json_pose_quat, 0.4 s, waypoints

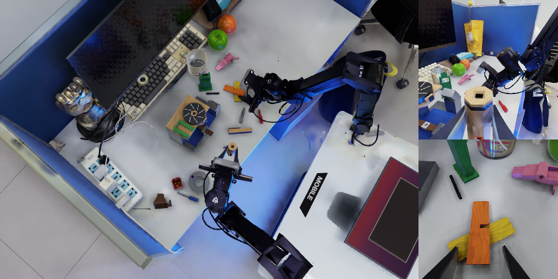R 435 -209 25, 76 10 -64, 8 -100 -5, 46. L 351 59 208, 25 -97 -1, -97 -25 3, 26. Camera 269 337 1332, 14 -23 -96, -86 -50 0
{"right": {"position": [0.435, -0.209, 0.025], "rotation": [0.040, -0.905, -0.028, -0.423], "gripper": 0.046}, "left": {"position": [0.351, 0.059, 0.208], "rotation": [0.438, 0.568, -0.427, 0.551], "gripper": 0.026}}

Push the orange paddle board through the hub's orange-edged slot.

{"right": {"position": [0.440, -0.206, 0.021], "rotation": [0.045, -0.901, -0.035, -0.430], "gripper": 0.043}, "left": {"position": [0.351, 0.058, 0.208], "rotation": [0.437, 0.565, -0.427, 0.554], "gripper": 0.012}}
